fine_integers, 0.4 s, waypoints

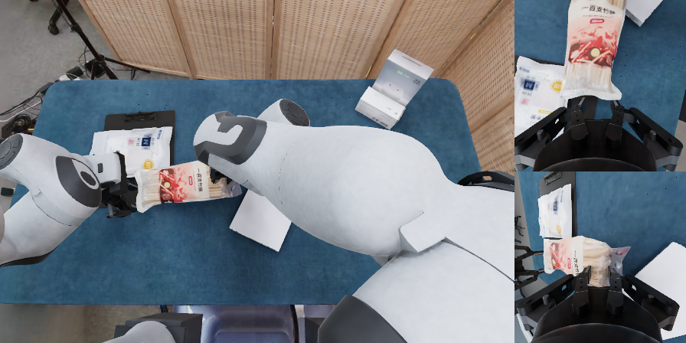R 424 89 92, -8 49 -87, 16 -85 -50, 33. L 367 324 84, 7 -24 -97, -96 -28 0, 50. Camera 146 -12 837, 38 1 -93, 3 -100 0
42417,8906,9159,-26137,-2307,455,3314,36703,32446,8437,23817,-17887,2960,4958

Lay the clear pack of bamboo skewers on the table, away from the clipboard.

42126,137,10518,-25776,-2856,881,3317,37348,20673,8963,23981,-17636,3138,4998
